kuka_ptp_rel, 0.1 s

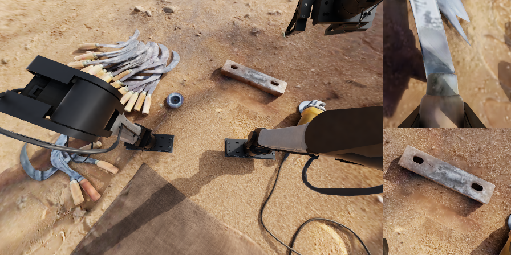R joints -13 78 99 -84 -5 -12, 277 -268 356, 46 -1 -89, 1 -100 1, 98. L joints 75 77 21 -5 -3 -6, 60 476 44, 7 48 -88, 99 -15 0, 31. Camera -82 6 601, 28 6 -96, 7 -100 -4

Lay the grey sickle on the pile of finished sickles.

L: PTP_REL {A1 0.11, A2 1.06, A3 -0.47, A4 1.57, A5 0.15, A6 0.15}
L: GRIP(0.0)
